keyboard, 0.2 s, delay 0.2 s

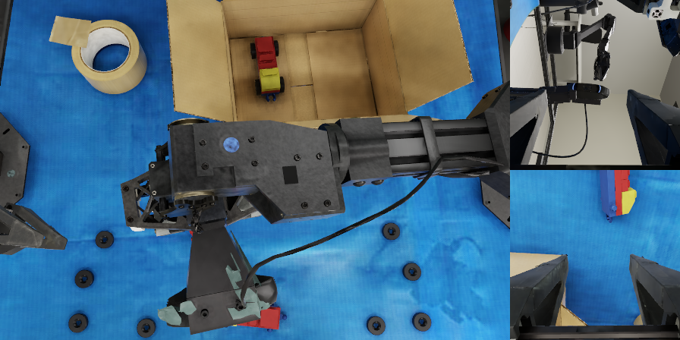R -44 477 64, -3 100 -1, -98 -3 -19, 41. L -230 472 25, 98 1 -21, 1 -100 3, 52. Camera 681, 2 98 21, 100 -2 0

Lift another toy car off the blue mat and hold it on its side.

R> a4 f41 s9 q1 L> x1
